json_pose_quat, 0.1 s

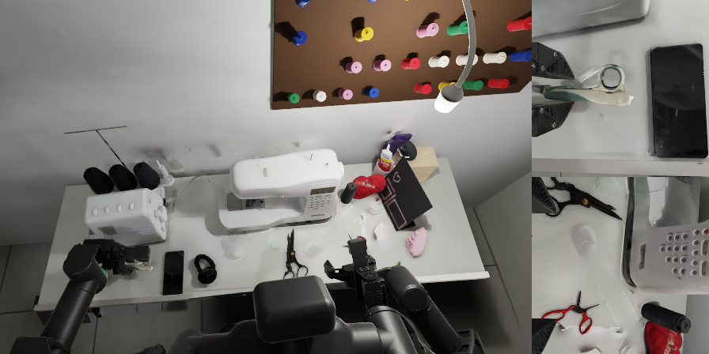R 268 -224 167, 56 8 -83, 15 -99 1, 108. L 299 531 71, 0 1 -100, -100 2 0, 27. Camera 20 45 1293, 45 -2 -89, -5 -100 -1
{"right": {"position": [0.268, -0.224, 0.167], "rotation": [0.018, -0.953, -0.071, -0.295], "gripper": 0.108}, "left": {"position": [0.299, 0.531, 0.071], "rotation": [0.002, -0.699, 0.715, 0.004], "gripper": 0.027}}

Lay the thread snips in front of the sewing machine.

{"left": {"position": [0.300, 0.504, 0.081], "rotation": [0.000, -0.661, 0.750, 0.000], "gripper": 0.000}}
